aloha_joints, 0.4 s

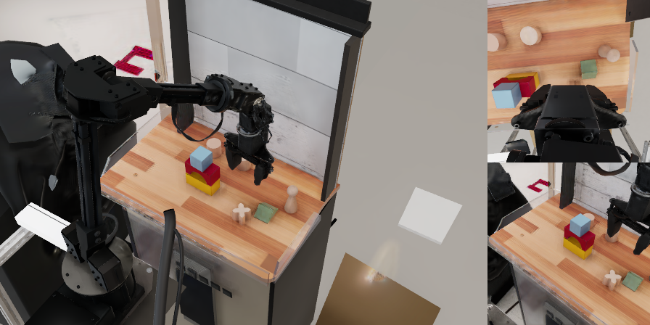R joints -14 10 23 3 58 -9, 290 -82 100, -1 2 -100, -13 -99 -1, 50. Camera -285 -423 843, 58 35 -74, 52 -85 0
[-0.246, 0.180, 0.401, 0.045, 1.015, -0.164, 0.88]

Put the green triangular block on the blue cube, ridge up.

[-0.343, 0.286, 0.393, 0.040, 0.915, -0.228, 0.90]
